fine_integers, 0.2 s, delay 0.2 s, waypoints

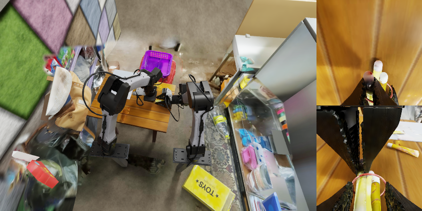R 334 -11 14, 1 97 -25, 100 -1 -1, 41. L 324 22 25, -1 -12 -99, 100 -8 0, 11. Camera -189 -34 949, 46 1 -89, 8 -100 2
33365,-1053,1379,-14059,-13827,-10802,4064,32435,2216,2486,22459,20764,-1335,1054

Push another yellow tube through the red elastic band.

33365,-1053,1379,-13957,-13750,-10817,3380,32420,2416,2286,22538,20898,-1405,1759
